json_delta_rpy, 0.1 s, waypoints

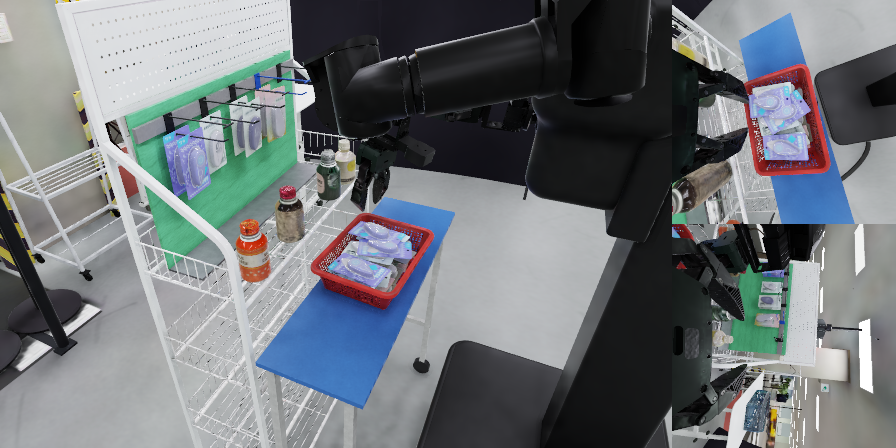R 340 -233 278, 99 15 7, 14 -99 9, 89. L 381 -20 64, 14 -3 -99, 28 96 1, 49. Camera 50 872 618, 36 -76 -54, -91 -42 0

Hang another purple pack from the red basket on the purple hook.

{"left": {"position": {"x": -3.2, "y": -12.8, "z": -6.6}, "rotation": {"roll": 1.3, "pitch": 0.6, "yaw": 0.1}, "grip": 0.56}}
